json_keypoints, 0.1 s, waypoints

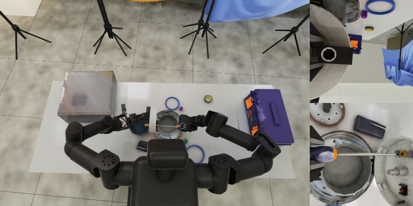R 307 -133 211, 2 51 -86, 100 -4 0, 30. L 381 100 202, 30 -95 -4, 8 -2 100, 34. Camera -19 35 1404, 38 1 -92, 3 -100 0
{"right": {"points": [303.8, -193.3, 314.2, 281.9, -131.5, 210.6, 331.6, -133.6, 210.8]}, "left": {"points": [345.8, 214.5, 207.3, 383.7, 99.6, 229.4, 379.1, 100.5, 175.3]}}

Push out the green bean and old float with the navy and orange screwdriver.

{"right": {"points": [304.4, -185.7, 314.1, 297.0, -124.1, 210.9, 317.0, -125.0, 210.9]}, "left": {"points": [346.4, 214.7, 208.6, 382.4, 99.9, 212.3, 380.5, 100.4, 192.4]}}
